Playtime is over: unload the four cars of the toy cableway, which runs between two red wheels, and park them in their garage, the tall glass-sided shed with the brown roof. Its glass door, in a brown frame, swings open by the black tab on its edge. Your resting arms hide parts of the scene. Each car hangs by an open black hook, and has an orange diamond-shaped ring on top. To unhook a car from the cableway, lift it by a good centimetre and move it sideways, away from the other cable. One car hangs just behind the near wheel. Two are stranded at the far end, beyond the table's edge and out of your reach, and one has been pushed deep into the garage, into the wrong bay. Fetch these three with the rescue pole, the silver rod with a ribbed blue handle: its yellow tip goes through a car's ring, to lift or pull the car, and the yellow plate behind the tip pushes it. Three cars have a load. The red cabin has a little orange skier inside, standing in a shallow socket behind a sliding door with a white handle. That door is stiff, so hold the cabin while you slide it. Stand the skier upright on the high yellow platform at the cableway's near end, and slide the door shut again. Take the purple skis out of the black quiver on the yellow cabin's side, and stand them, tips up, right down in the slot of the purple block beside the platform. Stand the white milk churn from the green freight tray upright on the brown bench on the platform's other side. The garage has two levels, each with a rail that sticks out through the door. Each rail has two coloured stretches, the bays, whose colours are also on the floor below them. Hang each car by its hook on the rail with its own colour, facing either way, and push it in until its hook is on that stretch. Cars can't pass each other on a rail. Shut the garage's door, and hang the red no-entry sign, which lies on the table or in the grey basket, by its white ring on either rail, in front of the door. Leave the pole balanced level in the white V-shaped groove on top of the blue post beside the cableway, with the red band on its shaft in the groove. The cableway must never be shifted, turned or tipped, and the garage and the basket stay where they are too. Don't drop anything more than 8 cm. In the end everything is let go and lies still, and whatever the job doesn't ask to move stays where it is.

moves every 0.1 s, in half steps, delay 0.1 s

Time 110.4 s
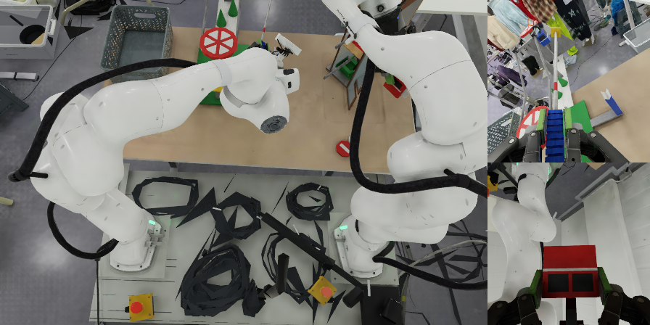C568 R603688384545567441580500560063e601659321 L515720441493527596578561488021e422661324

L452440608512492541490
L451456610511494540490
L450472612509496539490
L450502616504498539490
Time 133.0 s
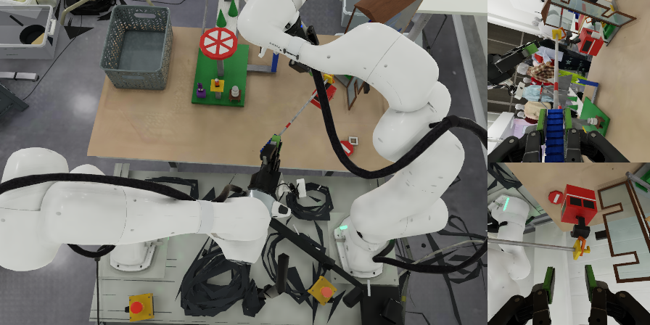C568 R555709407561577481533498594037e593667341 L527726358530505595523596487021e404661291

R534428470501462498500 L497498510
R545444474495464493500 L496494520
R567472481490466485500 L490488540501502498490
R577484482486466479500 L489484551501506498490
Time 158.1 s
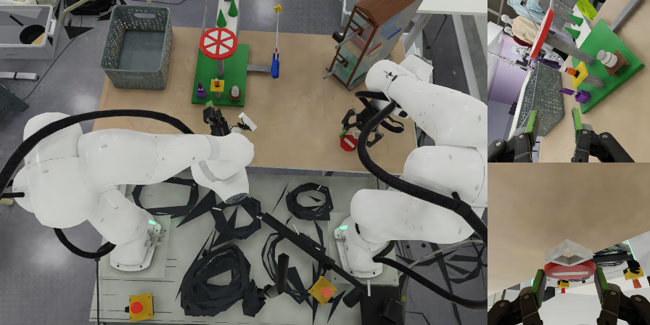C568 R593781379458582461567500426059e608658308 L477757402477519595549587495042e414659309

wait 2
R494492511506500494490
R490486519511500488490
R476470537523500474490
R468462547529502466490
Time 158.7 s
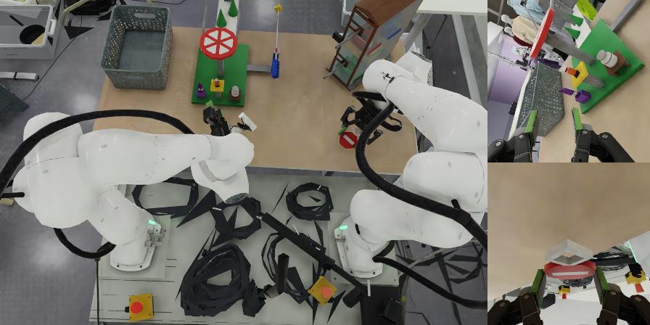C568 R592779383463587466567500426059e607658303 L477757402477519595549587495042e414659309

R462456555534502461490
R466458552531502462490
R470460557531502462490
R467456557531502462490
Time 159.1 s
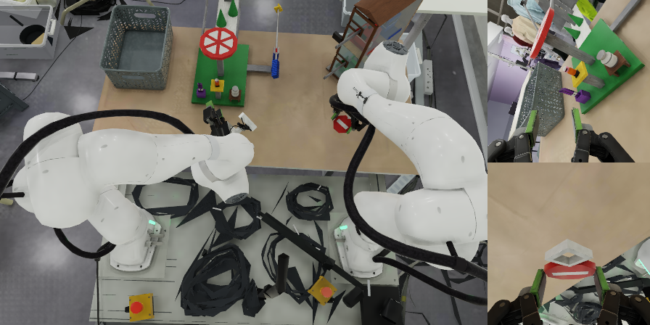C568 R585769394488599489566499425059e601660290 L477757402477519595549587495042e414659309

R466454556533502463490
R467456557531502462490
R471458559531502462490
R468456560531502462490
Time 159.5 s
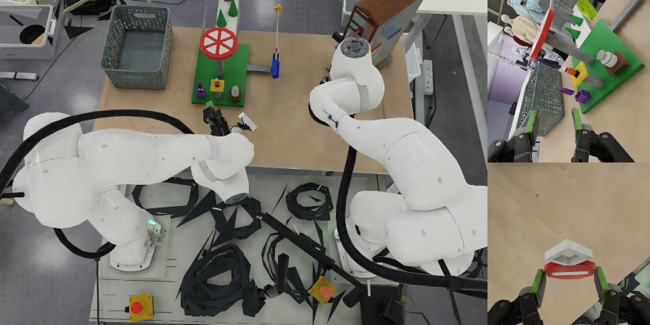C568 R578760405515598513566500424059e595663285 L477757402477519595549587495042e414659309

R466454559533502463490
R466454559532502461490
R468454560532502461490
R465456561531502462490
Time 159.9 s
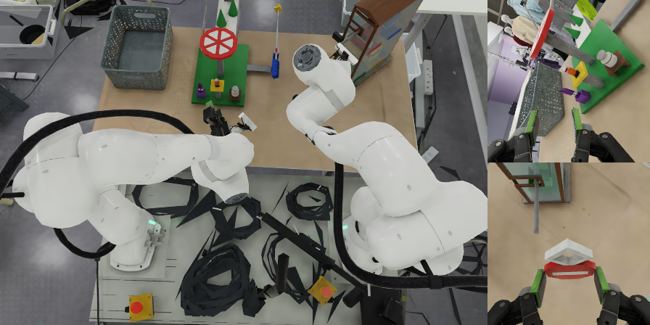C568 R572749417541584535565500424059e587664286 L477757402477519595549587495042e414659309

R468458560529502466490e459504539
R474460558529502468490e460506542
R497472557519502476490
R518486555512502486490
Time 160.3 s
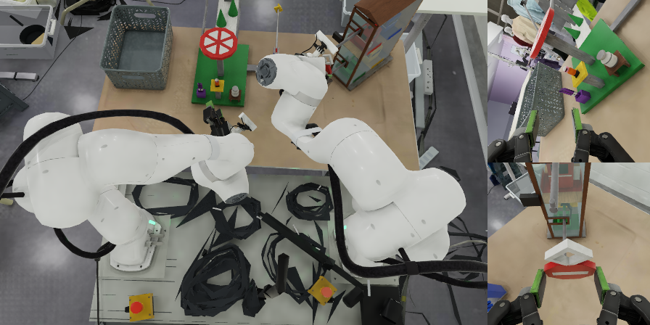C568 R567740429560563550564501423059e578666291 L477757402477519595549587495042e414659309

R528496542505500496490
R520502531
R508504511
R502502505
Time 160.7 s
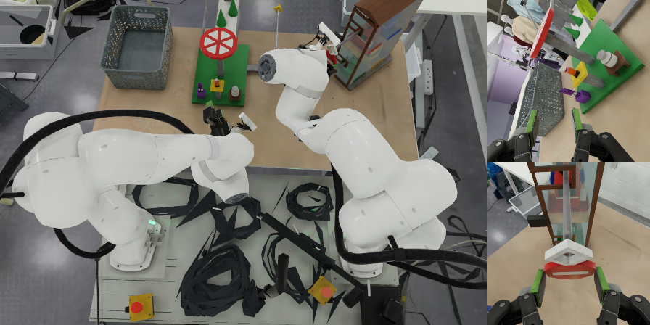C568 R572738436563558552564501423059e576666296 L477757402477519595549587495042e414659309

R497504501
R497504501
R497504501
hold
hold
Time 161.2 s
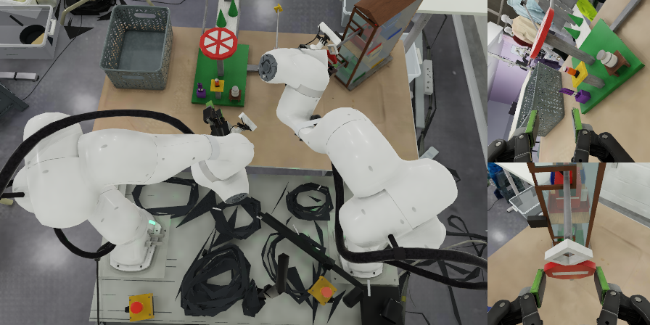C568 R572739436562558552564501423059e576666296 L477757402477519595549587495042e414659309

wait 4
R503500504
R508500506
R514500512
R519500515
R524500519
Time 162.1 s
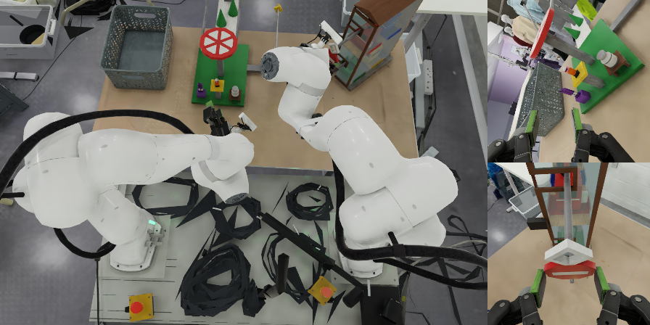C568 R573739438562558552564501423059e576666298 L477757402477519595549587495042e414659309

R524500519
R524504519
R522504518
R517508516
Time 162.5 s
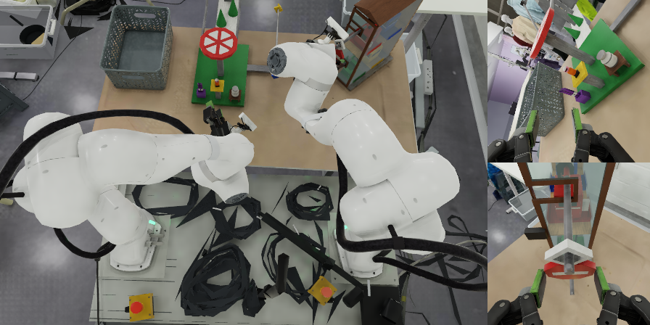C568 R578739442562558552564501423059e577665300 L477757402477519595549587495042e414659309

R514512512
R506512506
R503508504
R499504502500500500517
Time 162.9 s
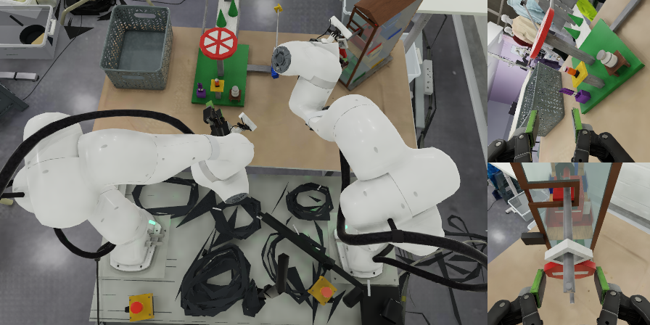C568 R581741444562558552564501423059e577665303 L477757402477519595549587495042e414659309

R502502501500502500516
R502500501500502500516
R500500500500500500510
hold
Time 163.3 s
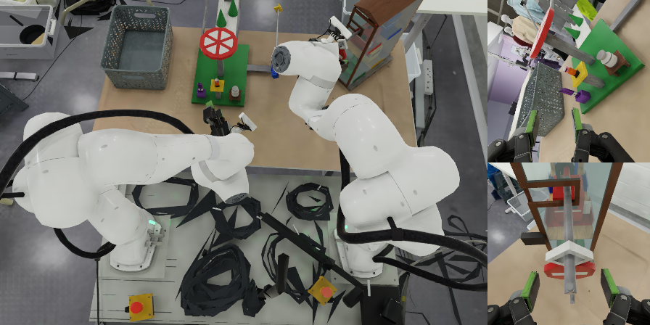C568 R581741444563558552564501423075e577665303 L477757402477519595549587495042e414659309

hold
hold
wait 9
R494494494
R488488489
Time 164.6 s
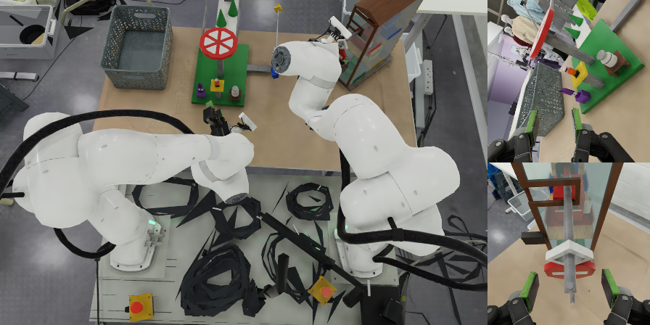C568 R581741444562558552564501423076e577665302 L477757402477519595549587495042e414659309

R475476475
R465466468
R461462463
R464464465
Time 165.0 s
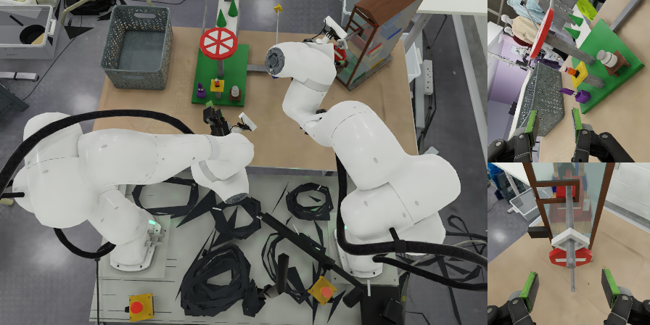C568 R575736439562558553564501423076e577665298 L477757402477519595549587495042e414659309

R475474475
R482482483
R495492493
R499498497
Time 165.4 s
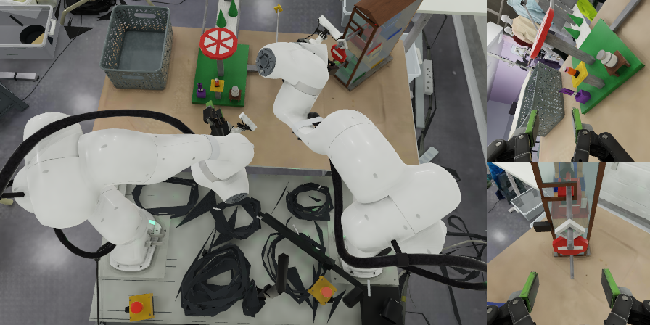C568 R570731435562558553564501423076e577666294 L477757402477519595549587495042e414659309

hold
hold
hold
hold
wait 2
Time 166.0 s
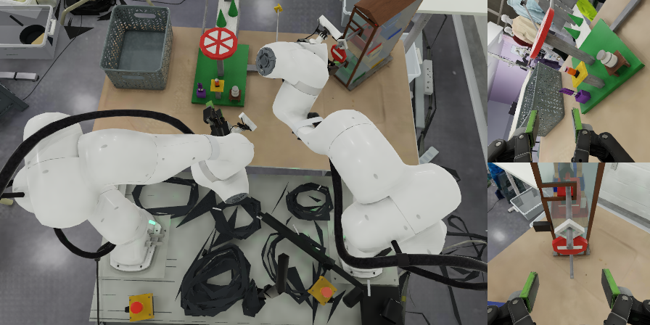C568 R570731435562558552564501423076e577666294 L477757402477519595549587495042e414659309

hold
hold
hold
hold
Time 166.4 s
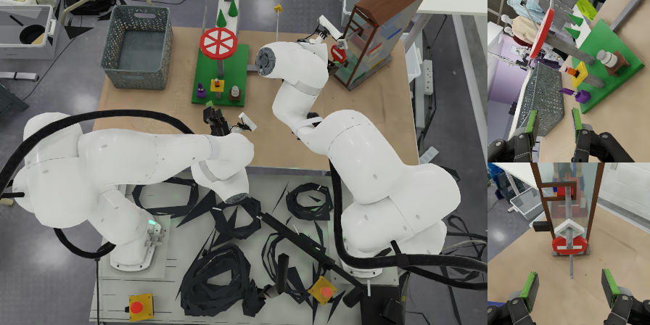C568 R570731435562558552564501423076e577666294 L477757402477519595549587495042e414659309

hold
hold
hold
hold
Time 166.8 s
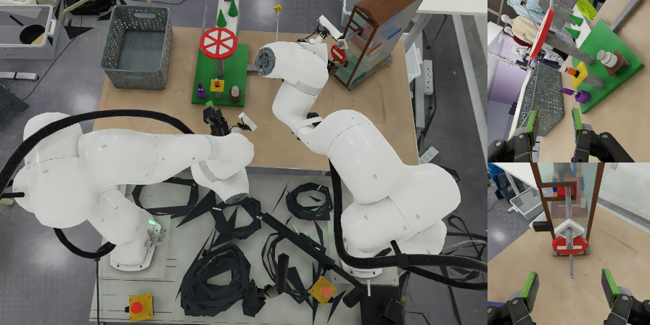C568 R570731435562558552564501423076e577666294 L477757402477519595549587495042e414659309

done
